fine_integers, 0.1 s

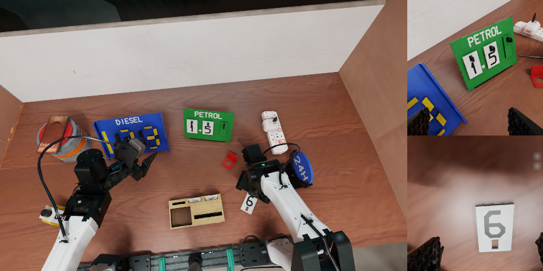R 206 -230 69, 1 -3 -100, -56 -83 2, 74. L 337 112 246, 67 -64 -37, -71 -70 -8, 58. Camera 49 -50 878, 45 -3 -89, -10 -99 -2
20592,-23038,6917,29761,-9079,307,7420,33666,11159,24560,21254,-9648,14884,5760

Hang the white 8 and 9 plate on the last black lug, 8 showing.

19120,-23471,5807,29967,-9118,-48,7470,33660,11158,24547,21280,-9637,14869,5822
